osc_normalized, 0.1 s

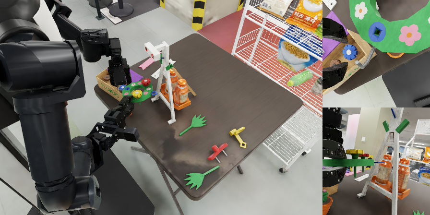R 303 -21 8, 88 46 -13, 0 -26 -97, 16. L 348 143 -67, 9 15 -98, -87 49 0, 48. Camera -38 -644 820, 39 49 -78, 78 -63 0

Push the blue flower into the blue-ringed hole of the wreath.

[0.000, 0.000, 0.000, 0.000, 0.000, 0.000, 1.00, 0.004, 0.004, -0.015, 0.000, 0.000, 0.000, -0.03]
